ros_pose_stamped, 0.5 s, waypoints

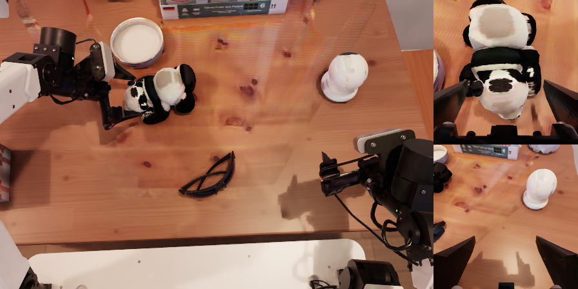R 236 -285 151, 69 18 -71, 25 -97 0, 86. L 404 125 54, 14 -70 -71, -98 -21 1, 87. Camera 40 -50 789, 32 0 -95, -3 -100 -1
right_pose: {position: {x: 0.2362, y: -0.2847, z: 0.1509}, orientation: {x: -0.916, y: -0.115, z: -0.381, w: 0.049}}
right_gripper: {position: 0.0857}
left_pose: {position: {x: 0.4035, y: 0.1248, z: 0.0541}, orientation: {x: 0.719, y: -0.580, z: 0.295, w: 0.246}}
left_gripper: {position: 0.0868}

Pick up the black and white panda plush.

right_pose: {position: {x: 0.2364, y: -0.2847, z: 0.1511}, orientation: {x: -0.916, y: -0.115, z: -0.381, w: 0.049}}
right_gripper: {position: 0.0868}
left_pose: {position: {x: 0.4071, y: 0.1191, z: 0.0398}, orientation: {x: 0.722, y: -0.578, z: 0.295, w: 0.240}}
left_gripper: {position: 0.0471}
